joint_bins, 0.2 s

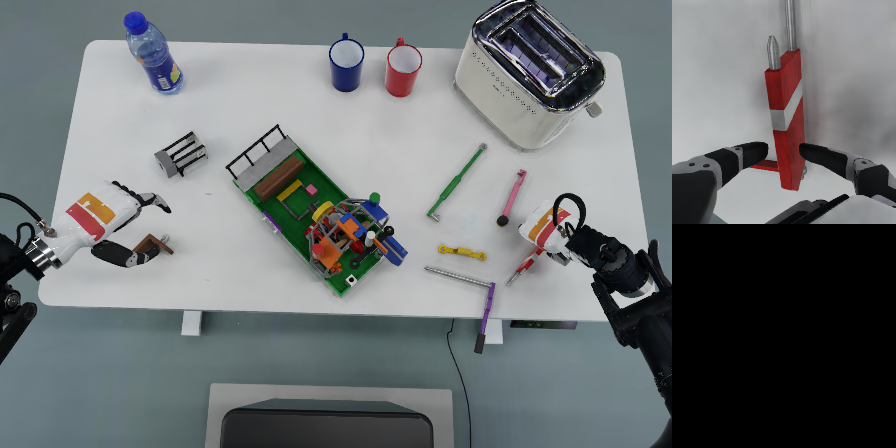R joints 62 -49 0 60 -125 7 24, 447 -402 44, -5 -31 -95, 69 67 -26, 21, tips -8 110 204, -9 155 207, -16 119 145, -37 123 145, -55 128 144. L joints -28 70 -48 -88 84 -7 -28, 402 287 224, -1 -55 -83, 91 -35 22, 63, tips -16 104 186, -13 192 188, 1 134 131, 21 141 129, 39 150 128. Camera 182 -12 1023, 29 1 -96, 4 -100 0

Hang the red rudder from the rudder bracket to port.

128 127 128 130 128 129 127 66 128 128 128 128 128 128 128 128 128 128 128 128 128 128 128 128 128 128 128 128 128 128 182 128 128 128 128 128 128 128 128 128 128 128 128 128 128 128
